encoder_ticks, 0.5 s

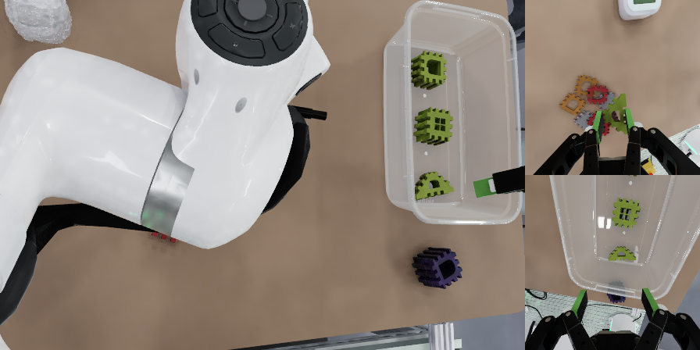R joints 81 -24 -75 -125 -14 112 12, 482 -368 151, -13 17 -98, 7 -98 -18, 88. L joints -25 19 -6 -101 -14 125 -12, 549 30 115, -5 -24 -97, -16 -96 25, 40. Camera 446 214 721, 8 -36 -93, -2 -93 36
2968,1770,1195,623,1893,3327,2181,88,1759,2265,1985,899,1893,3469,1912,40

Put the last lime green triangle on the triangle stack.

2966,1735,1211,686,2003,3262,2199,87,1794,2231,1937,859,1759,3525,2060,0
